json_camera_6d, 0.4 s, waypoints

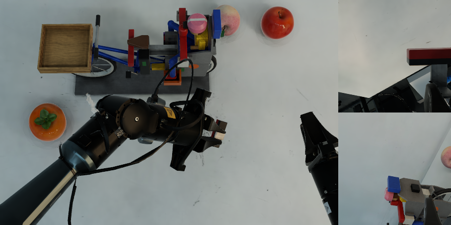R 245 20 728, -22 -86 46, 29 40 87, 31. L 85 41 765, 70 17 69, 32 -94 -10, 13. Camera 934, 0 -34 -94
{"right": {"position": [0.245, 0.020, 0.728], "rotation": [0.932, -0.326, -0.160, 0.288, 0.395, 0.872], "gripper": 0.031}, "left": {"position": [0.085, 0.041, 0.765], "rotation": [-0.636, -0.290, 0.715, 0.320, -0.942, -0.098], "gripper": 0.013}}

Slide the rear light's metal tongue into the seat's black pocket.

{"right": {"position": [0.233, 0.019, 0.726], "rotation": [0.932, -0.340, -0.128, 0.262, 0.382, 0.886], "gripper": 0.031}, "left": {"position": [0.079, 0.025, 0.733], "rotation": [-0.523, -0.002, 0.852, 0.120, -0.990, 0.071], "gripper": 0.000}}
